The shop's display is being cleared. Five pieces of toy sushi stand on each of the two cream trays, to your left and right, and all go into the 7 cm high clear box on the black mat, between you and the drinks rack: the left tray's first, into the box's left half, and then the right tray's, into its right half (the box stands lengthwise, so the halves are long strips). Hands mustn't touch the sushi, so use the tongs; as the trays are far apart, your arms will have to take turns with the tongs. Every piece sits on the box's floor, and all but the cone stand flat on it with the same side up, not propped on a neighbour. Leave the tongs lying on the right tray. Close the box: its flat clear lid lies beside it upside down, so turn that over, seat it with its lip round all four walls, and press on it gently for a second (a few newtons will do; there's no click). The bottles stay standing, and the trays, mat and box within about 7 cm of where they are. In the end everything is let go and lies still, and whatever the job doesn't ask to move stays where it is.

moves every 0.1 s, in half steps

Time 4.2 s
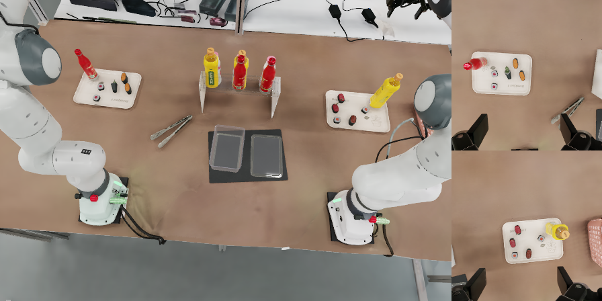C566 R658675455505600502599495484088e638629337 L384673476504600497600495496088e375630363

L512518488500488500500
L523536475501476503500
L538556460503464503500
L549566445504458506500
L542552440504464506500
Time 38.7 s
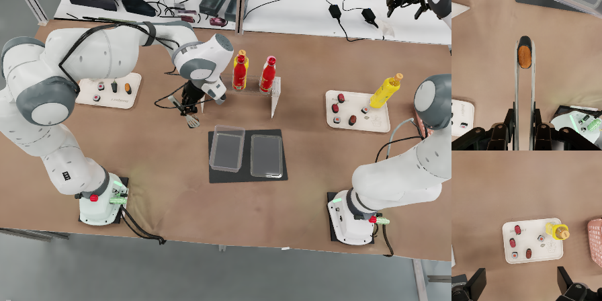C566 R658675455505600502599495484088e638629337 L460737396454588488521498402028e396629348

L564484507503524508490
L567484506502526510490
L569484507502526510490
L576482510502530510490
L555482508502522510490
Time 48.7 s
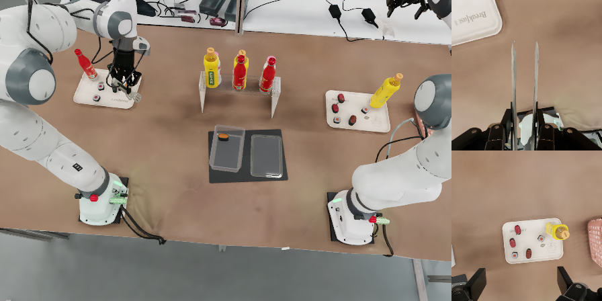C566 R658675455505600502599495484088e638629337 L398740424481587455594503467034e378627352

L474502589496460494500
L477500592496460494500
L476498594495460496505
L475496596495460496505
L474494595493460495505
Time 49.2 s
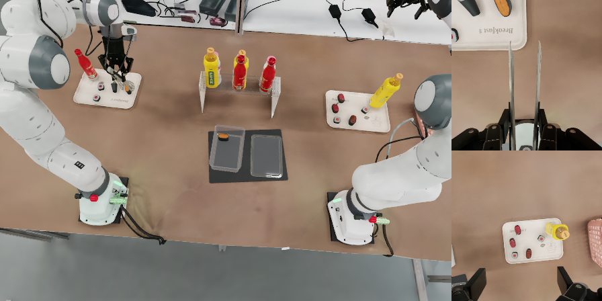C566 R658675455505600502599495484088e638629337 L389742439493588453599503490039e381631363

L475500596493462495500
L474508595493462495500
L479510587495466496500
L486522574495472496500
L494526560495478496500
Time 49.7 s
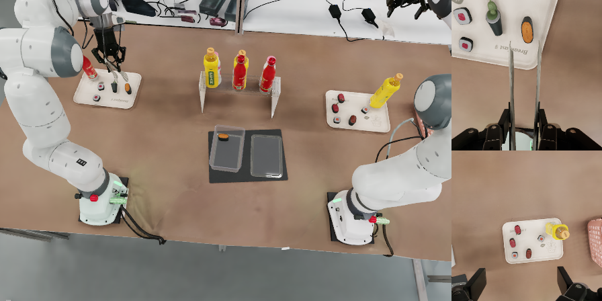C566 R658675455505600502599495484088e638629337 L382746453503588452599503511039e382637376

L502526548496482494500
L505522541496486494500
L508512534498488495500
L510508528498492495500
L514506523499494493500
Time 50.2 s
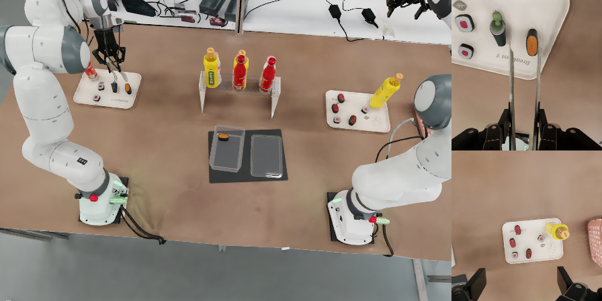C566 R658675455505600502599495484088e638629337 L380752458506587451599503517039e383642382

L516508520500494494500e497514518
L515508517500494494500
L514510519500496494500
L512512518500496494500
L514510519502496494500
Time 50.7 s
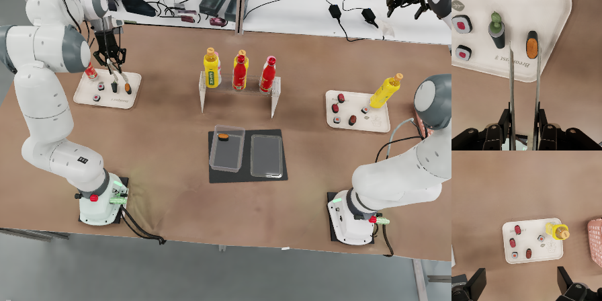C566 R658675455505600502599495484088e638629337 L379755458507587450598503518039e383643384

L514506519502496494500
L516500518502498494500
L517496516500498494500
L517494516500496494500
L517494516500496494500
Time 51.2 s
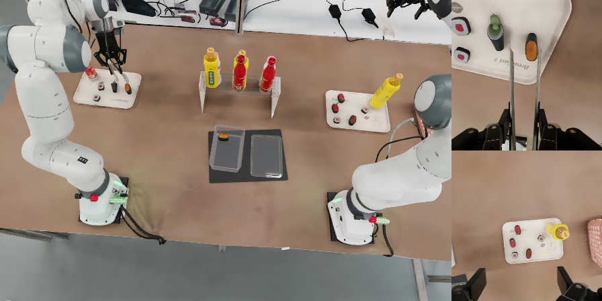C566 R658675455505600502599495484088e638629337 L380756458507587451598503518039e383644385

L514494514
L507496509
L503496503
L501496498
L498496495
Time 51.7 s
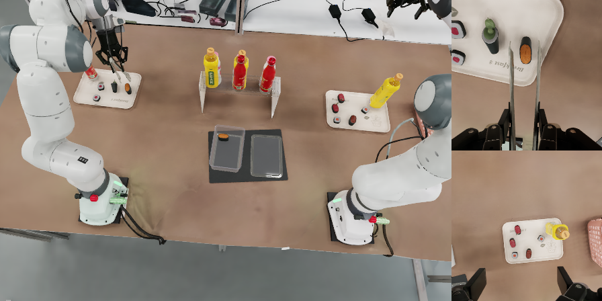C566 R658675455505600502599495484088e638629337 L382755461510587451598501520039e383645386

L498496495
L497498497
hold
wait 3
L503510488
L505520478
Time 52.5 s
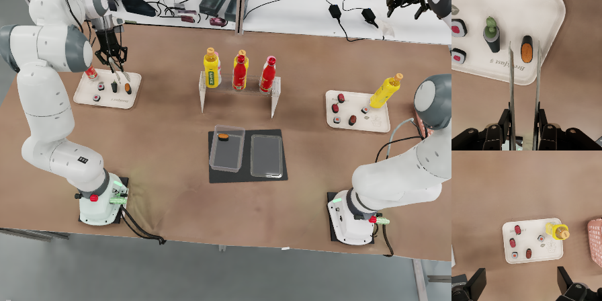C566 R658675455505600502599495484088e638629337 L381755460510586451598501520039e383645386

L505534478
L506546481
L505550489
L502550494
L502546496
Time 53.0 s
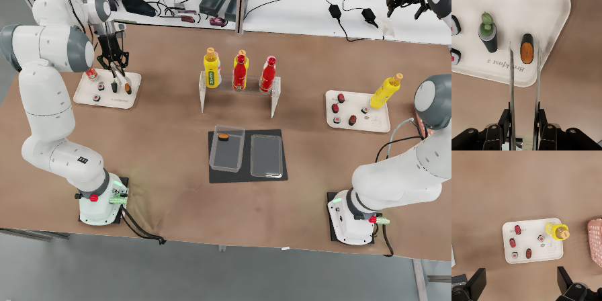C566 R658675455505600502599495484088e638629337 L381760458510586449598501521039e384646387

L503544497
L503532497
L503524497
L503516497
L503512497505502498500
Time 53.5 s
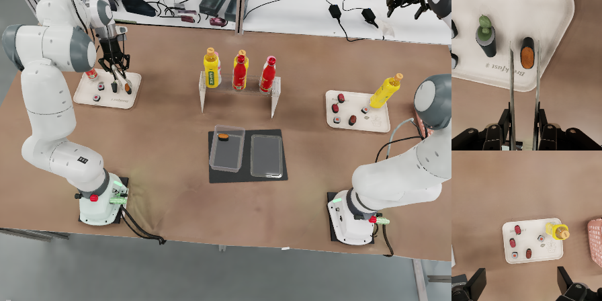C566 R658675455505600502599495484088e638629337 L381764458510585449598501521039e384647388

L503510497505502498500
L503510497505502498500
L504508495504502500461
L505504493503502499461
L504498495503500499462
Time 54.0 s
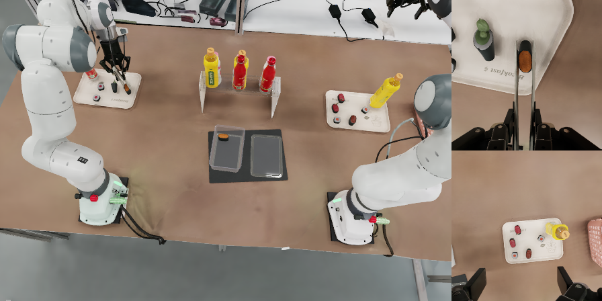C566 R658675455505600502599495484088e638629337 L382766458510586450598501520028e384647388

L502494494502500501472
L502496496502500501472
L502496496500500500472
L501496498
L498496499
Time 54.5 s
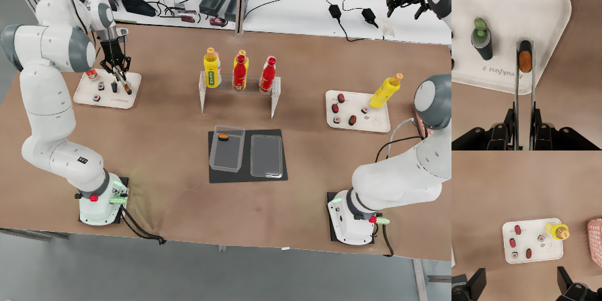C566 R658675455505600502599495484088e638629337 L382766458510587451598500520028e384646387

L497496501
L497496501
L497472501
L496450498
L496420498
L494396498
L493382495
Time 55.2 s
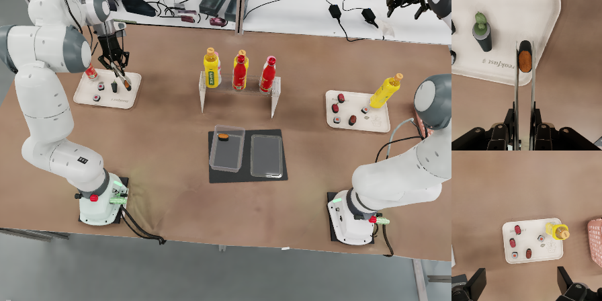C566 R658675455505600502599495484088e638629337 L383756457512587452598497519028e383643383

L494376493498502506490
L507382477497510507490
L520390463496518509490
L536416445498526510490
L547442435498530510490
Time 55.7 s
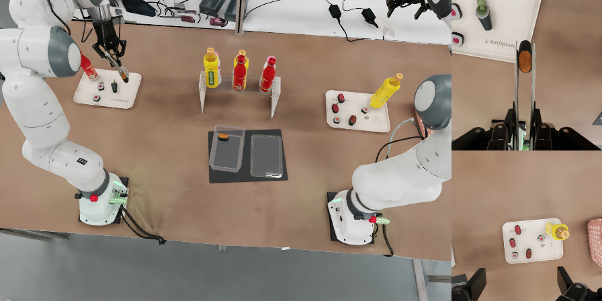C566 R658675455505600502599495484088e638629337 L386738453509587451599496512028e381636375

L547466429499530508490
L546484421497532507490
L543494418497534507490
L542498420498536506490
L543500423500538504490
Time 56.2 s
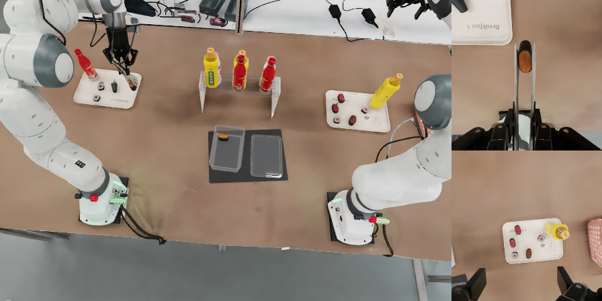C566 R658675455505600502599495484088e638629337 L399733438496586449599498490028e382631363

L545500428503540503490
L544500431505538504490
L545500432505540504490
L547500435504540502490
L545500439504538502490
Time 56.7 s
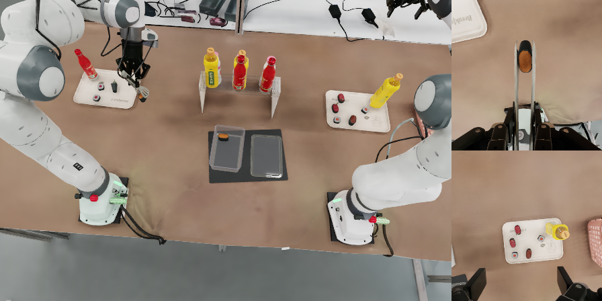C566 R658675455505600502599495484088e638629337 L411734423484586451594499467028e381628355

L548498442504540502490
L549498445506540502490
L548498446506540502490
L552498448506540502490
L554498449506540502490
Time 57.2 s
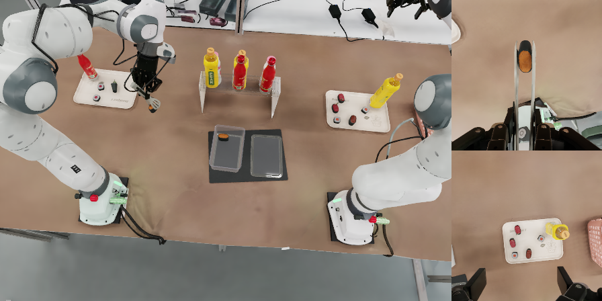C566 R658675455505600502599495484088e638629337 L423734410474586456584498446028e382627348

L554498453504538502490
L555498456504540502490
L559498457504540502490
L557498461504538502490
L562498461504540500490
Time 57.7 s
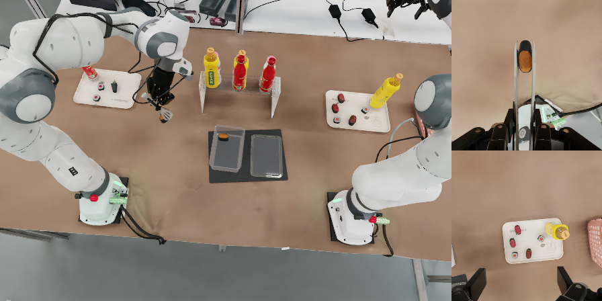C566 R658675455505600502599495484088e638629337 L434734399465586463571498430028e383626345

L565498462504540500490
L564498466504540500490
L568498466504540502490
L574498468504540502490
L576498473504540502490
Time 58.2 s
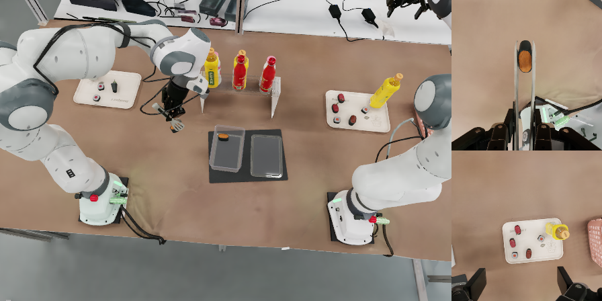C566 R658675455505600502599495484088e638629337 L447734387458587474551499414028e386626342

L584498476504540502490
L591500479501540503490
L596502482501538503490
L601506481500538504490
L605506481500540504490
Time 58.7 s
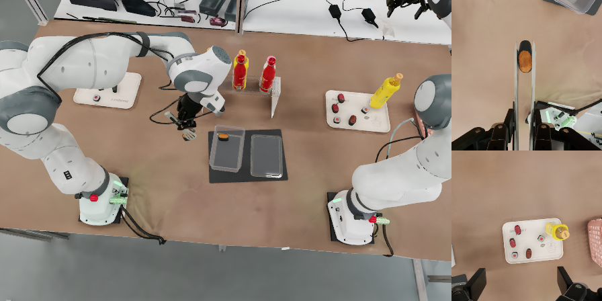C566 R658675455505600502599495484088e638629337 L459734378455588485532500405028e390627341

L605506481500538506490
L606506479498538506490
L606506479498538506490
L600504479498538506490
L592506482499534508490
